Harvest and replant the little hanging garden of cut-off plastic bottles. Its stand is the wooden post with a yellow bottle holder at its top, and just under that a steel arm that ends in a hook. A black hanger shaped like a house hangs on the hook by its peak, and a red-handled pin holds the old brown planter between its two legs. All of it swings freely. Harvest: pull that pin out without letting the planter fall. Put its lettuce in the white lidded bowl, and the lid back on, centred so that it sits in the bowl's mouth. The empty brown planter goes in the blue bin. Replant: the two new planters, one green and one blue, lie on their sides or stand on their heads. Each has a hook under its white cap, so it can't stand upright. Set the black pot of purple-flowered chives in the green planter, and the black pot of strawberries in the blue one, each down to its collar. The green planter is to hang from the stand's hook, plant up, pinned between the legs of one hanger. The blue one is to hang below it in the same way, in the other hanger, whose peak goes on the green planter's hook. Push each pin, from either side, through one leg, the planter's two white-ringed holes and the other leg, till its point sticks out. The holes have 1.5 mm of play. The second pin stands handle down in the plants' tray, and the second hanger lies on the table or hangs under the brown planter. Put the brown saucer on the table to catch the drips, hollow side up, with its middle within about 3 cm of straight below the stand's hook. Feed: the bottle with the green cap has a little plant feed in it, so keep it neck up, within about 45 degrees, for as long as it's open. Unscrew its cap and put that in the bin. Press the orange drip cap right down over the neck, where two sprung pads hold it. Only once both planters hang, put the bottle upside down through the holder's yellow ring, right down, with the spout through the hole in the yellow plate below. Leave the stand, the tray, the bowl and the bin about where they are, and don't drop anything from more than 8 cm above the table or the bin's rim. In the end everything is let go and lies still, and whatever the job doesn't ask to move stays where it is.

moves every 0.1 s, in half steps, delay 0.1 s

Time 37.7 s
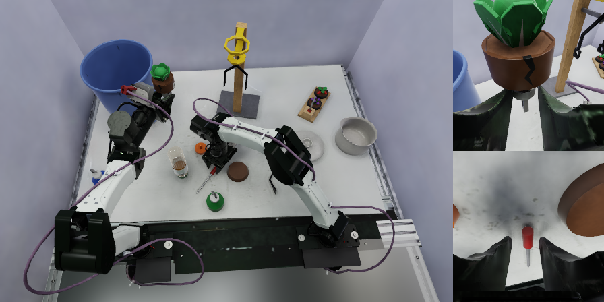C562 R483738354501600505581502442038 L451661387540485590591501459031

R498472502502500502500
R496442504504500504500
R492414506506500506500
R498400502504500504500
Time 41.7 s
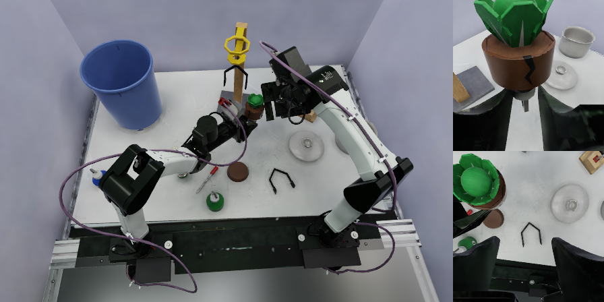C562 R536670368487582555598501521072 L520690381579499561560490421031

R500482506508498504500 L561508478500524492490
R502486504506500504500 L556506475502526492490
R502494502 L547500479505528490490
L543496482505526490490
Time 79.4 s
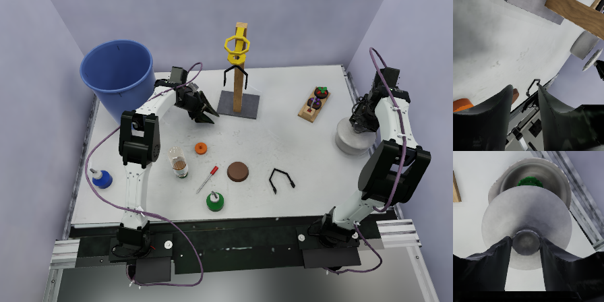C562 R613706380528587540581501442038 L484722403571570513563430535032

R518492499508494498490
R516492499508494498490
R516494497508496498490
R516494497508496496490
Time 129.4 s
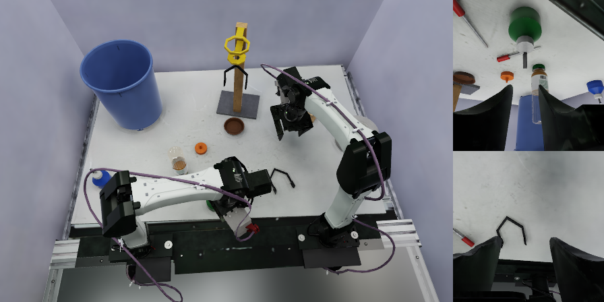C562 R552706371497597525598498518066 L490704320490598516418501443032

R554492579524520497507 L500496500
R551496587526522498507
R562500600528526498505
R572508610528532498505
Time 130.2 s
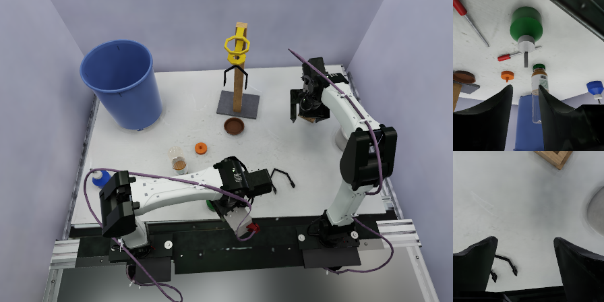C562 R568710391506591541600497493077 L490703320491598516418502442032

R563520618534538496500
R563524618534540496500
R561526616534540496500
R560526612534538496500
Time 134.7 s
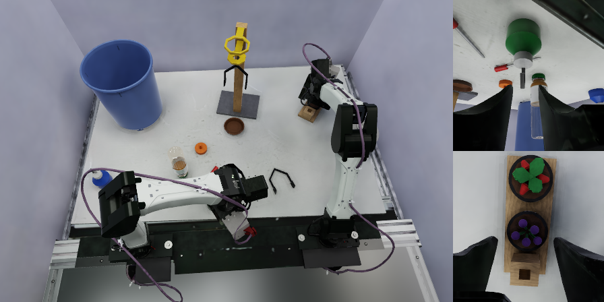C562 R587732428531575558588502452077 L489713319491598516418502443032

R509520515 L493522512
R509516513 L491518512
R507510510 L493512510
R506508508 L494508508
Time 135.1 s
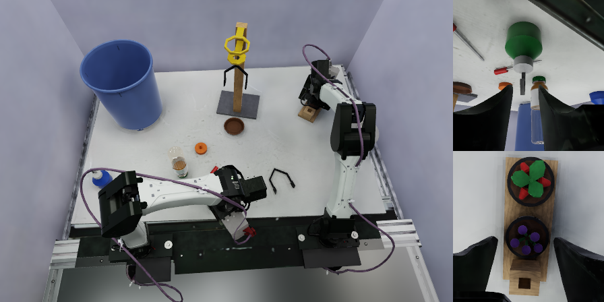C562 R588734430531575558587501452077 L489715320492598516418503443032

R504506506 L492506508
R504506506 L492506508
R504508504 L490506507
R504508504 L492504506
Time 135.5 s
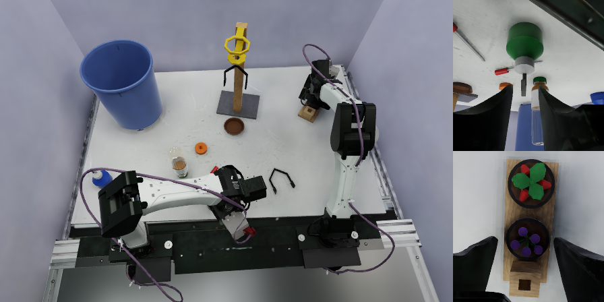C562 R588733430531575559588502452077 L489715320492598516418503443032

R504506502 L494502504
hold
hold
hold
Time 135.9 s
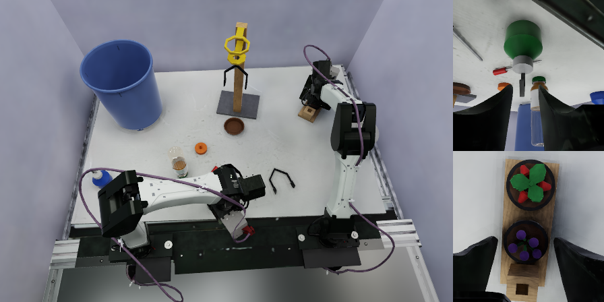C562 R589735430530575559589502454077 L488716321491598516418502443032

hold
R498498500500502500460 L500500500500500500467
R500498500500502500460 L500500500500500500467
R500498500500502500460 L500500500500500500479
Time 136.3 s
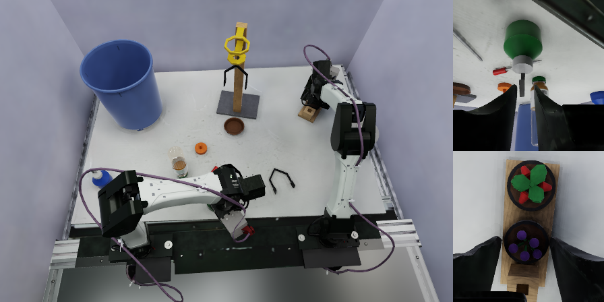C562 R589734431529575559589502454062 L488716321491598516418502443013

R498502498500500500460 L500500500500500500495
R498502496500500500460 L500500500500500500495
R498502496500500500460 L500500500500500500495
hold
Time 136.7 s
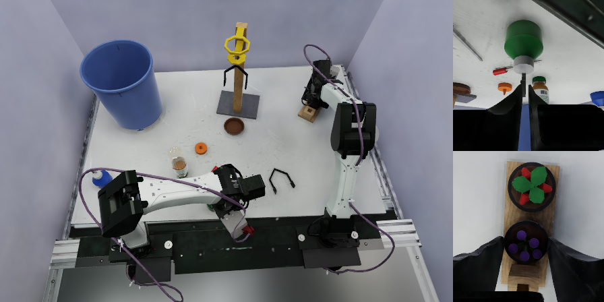C562 R589734431529575559589502454057 L488716321491598516418502443006

hold
hold
R500502496
R500502496
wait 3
R500464504504500500490 L504478500500500498495
R499430512508500500490 L506454502500500494495
R499414510508500500490 L504442502500500496495
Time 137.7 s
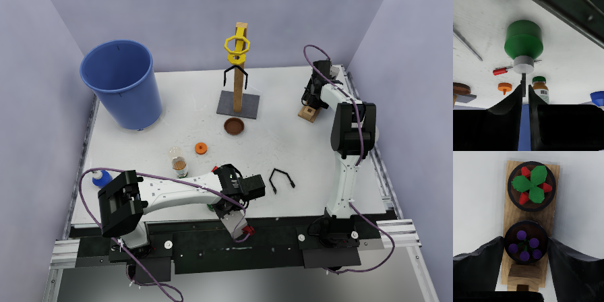C562 R589734431529575559589502454057 L488715321491598516418502443006

R499400510508500500490 L502434500500500498495
R501396510510500501490 L500448498
R502402508510500501490 L496468496
R512406503508490500490 L496482496
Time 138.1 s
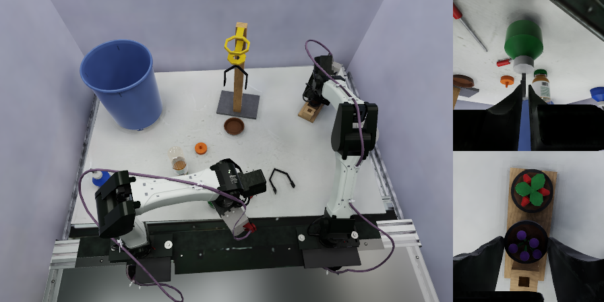C562 R589728432529574560589502454057 L488709321492598516418503443006

R524410499506480498490 L500484498
R525406485504464498490 L504484500
R521400475504454498490 L506486500
R491406455504446498490 L504492500
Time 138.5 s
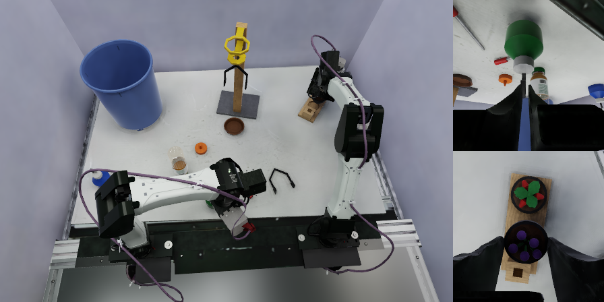C562 R592722431524574562592502461057 L488708321491598516418502443006

R460424436500442498490
R449450443498450498490
R439466446500454500490
R429474448500458500490
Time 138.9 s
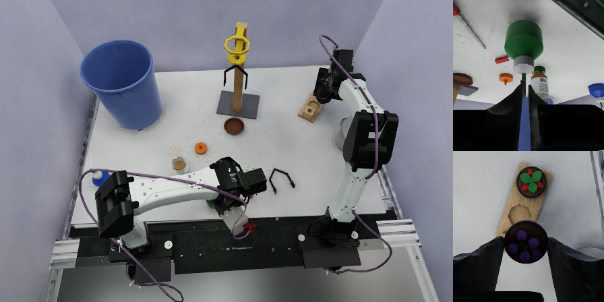C562 R590713421510574566599502483057 L488707321491598516418502443006

R417480437500458500490
R430468460504466500490
R428464464508468500490
R430466464510470501490
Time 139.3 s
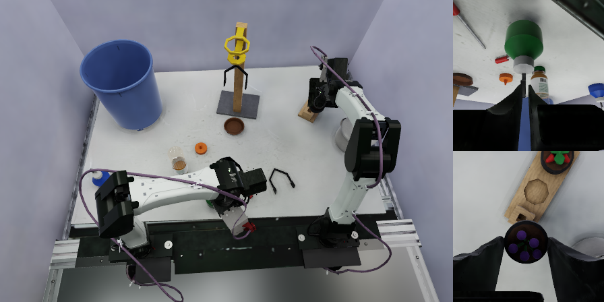C562 R581714412501577564600502497057 L488707321491598516418502443006

R423480447506468500490
R436478460506474502490
R428474466508472502490
R426476466508472502490
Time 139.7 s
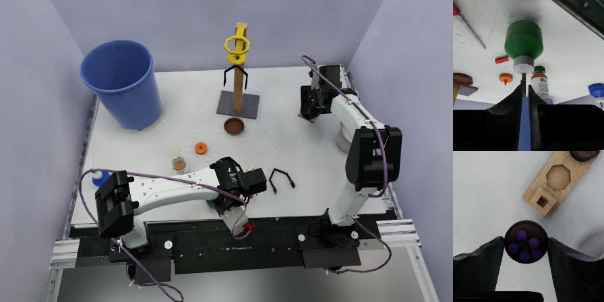C562 R572714403492577563599502510057 L488707321491598516418502443006

R419482453508470502490
R434480464508476502490
R428480466508474502490
R428482468508474502490
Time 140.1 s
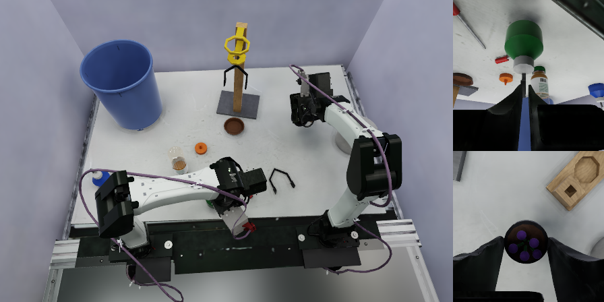C562 R563715396486577562598502520057 L488707321491598516418502443006

R420488457508472502490
R432486464506478502490
R430488466508476502490
R428490468508476504490
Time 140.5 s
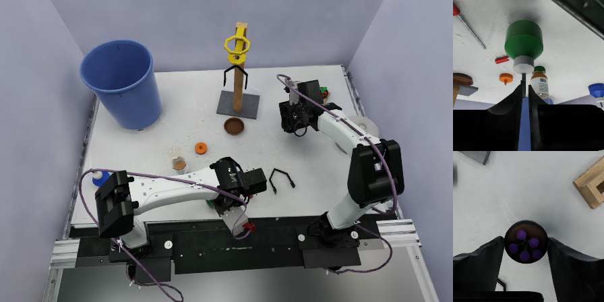C562 R554716389479577560595502531057 L488707321491598516418502443006

R420498459506474504490
R434494468506478504490
R428494470508478504490
R428496470508478504490
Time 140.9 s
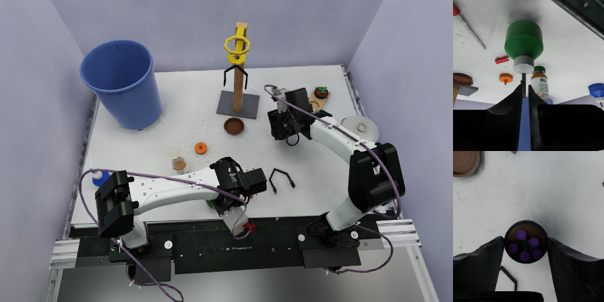C562 R544718383473577557591502541057 L488707321492598516418502443006

R418502463508474504490
R432498472506478504490
R431504476506478504490
R429508480506476504490
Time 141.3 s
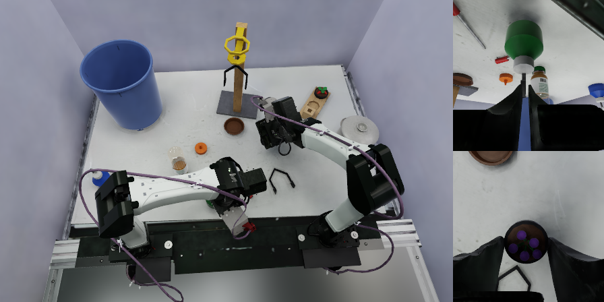C562 R534721377466577554585502552057 L488707321492598516418502443006

R423518476506474504490
R431520476504476504490
R443532483502478502490
R456538491500482502490
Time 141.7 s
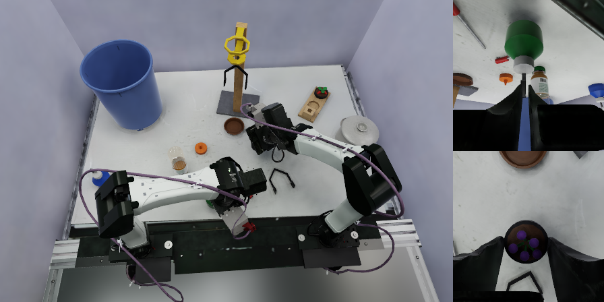C562 R525724372459575551579502561057 L488707321492598516418502443006

R464538496500484502490
R464534494500484502490
R466526494502484502490
R470522496502486502490
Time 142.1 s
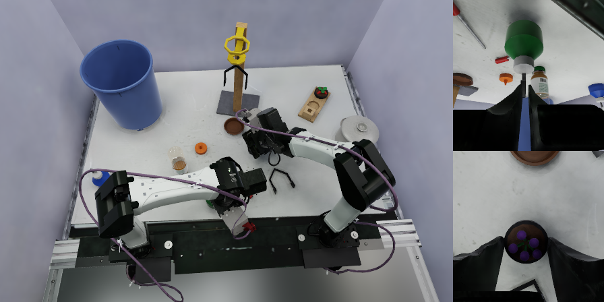C562 R523729372458576550577502563057 L488707321492598516418502443006

R476520499502490502490
R482522499500492502490
R482524497500492502490
R484524497500492502490
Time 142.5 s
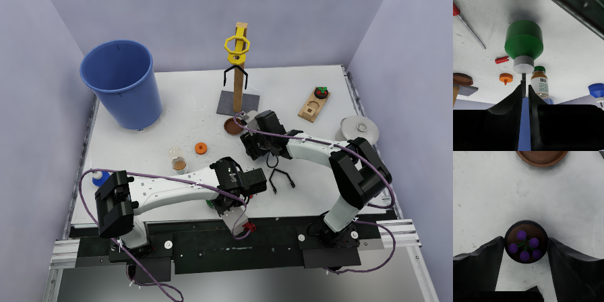C562 R521731372456575550576501565057 L488707321492598516418502443006

R484518497500492502490
R484512497500492502490
R482506497500492502490
R484506497500492502490
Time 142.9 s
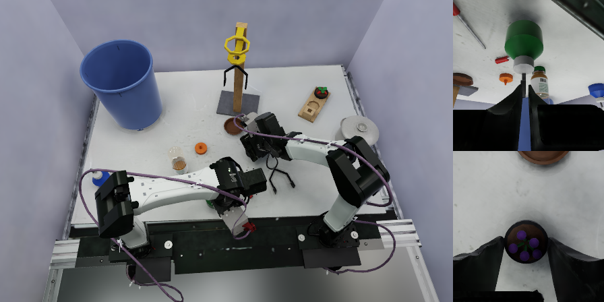C562 R521733372456575550576501565057 L488707321492598516418502443006

R484506495498492500490
R486508495498492500490
R488506495498494500490
R490500497
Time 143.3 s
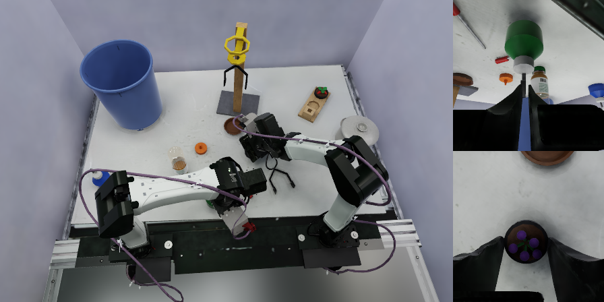C562 R521734372455575549575501567057 L488707321492598516418502443006

R494496502
R496494504
R498494506
R498494506
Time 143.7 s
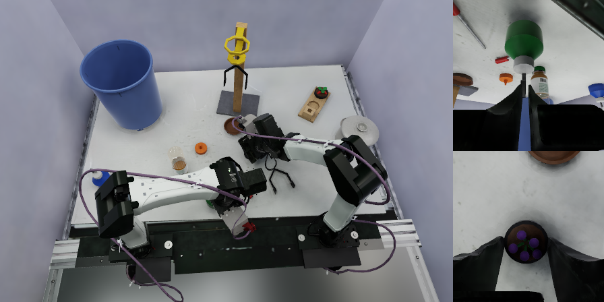C562 R520735371454575547574502568057 L488707321492598516418502443006

R498494506
R498494506
R498494506
R498494504
R498496502
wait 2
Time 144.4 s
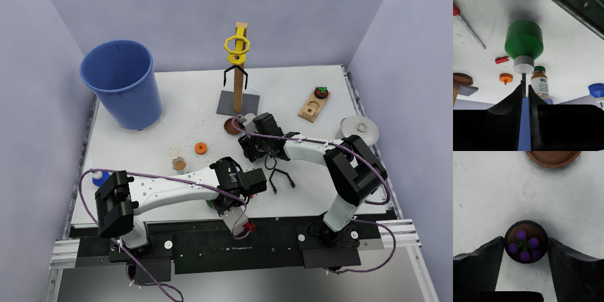C562 R519734372454575548573502568057 L488707321492598516418502443006

hold
R502500500500500500521
R502500500500500500521
R500500500500500500521
R500500498
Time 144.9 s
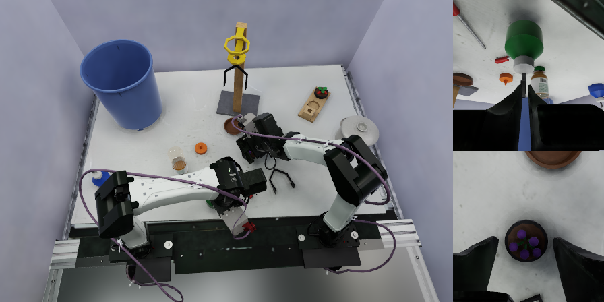C562 R519734372454575548573502568077 L488707321492598516418502443006

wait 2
R511472489
R519446479502500502500
R521438475
R526426469
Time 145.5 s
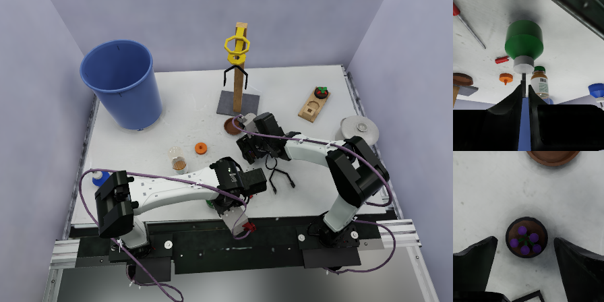C562 R520731371454575548573502568078 L488707321492598516418502443006

R532436464
R532456462494504504500
R528466468492510508500
R519468475487518519496
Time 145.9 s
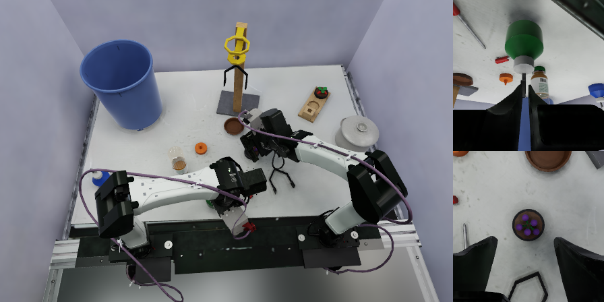C562 R522720368451571551573502568078 L488707321492598516418502443006

R519470477480528527500
R517470477476534535493 L500490526505494486495
R515466477476538539500 L501480554510488471495
R511466475473538543494 L501472578514484459495
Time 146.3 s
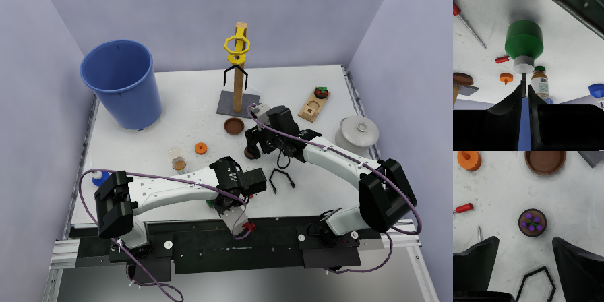C562 R522713367448567553578513561072 L488706322494598517419505442006

R512470473473540543500 L503468588517482453495
R511474475472540542494 L513470585517486451495
R509474477473540543500 L523474579517488451495
R507470480473540545494 L530474578517488449495
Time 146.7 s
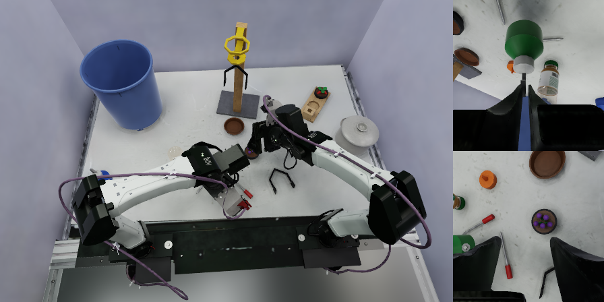C562 R521706364444560557582533546066 L485700334513596525429526435006

R507468482475540545500 L536470576517488447495
R507462486477540547494 L540468574519486445495
R507460488479540547500 L544464573519486443495
R507458490479542547494 L548460569521486441495
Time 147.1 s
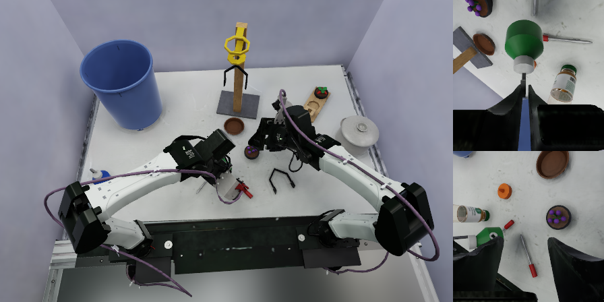C562 R520699362442555561580552529060 L486697344531589533442545432006

R506458492479542547500 L550456569522484439495
R506458494479542547494 L554452565522482437495
R508460494479542547500 L556446563522482437495
R506462494479542545500 L559442559522480435495
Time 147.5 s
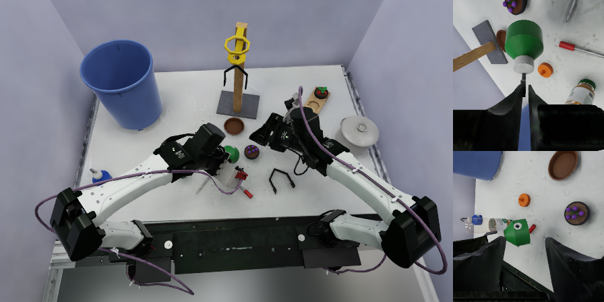C562 R519690361442547566570570512053 L490694351547577543458562433006

R506462494479542545500 L559438557522480433495
R504462494481542545500 L559434555522480431495
R504464494481542545500 L559430553524478429495
R508464496479544545500 L561424550524478429495
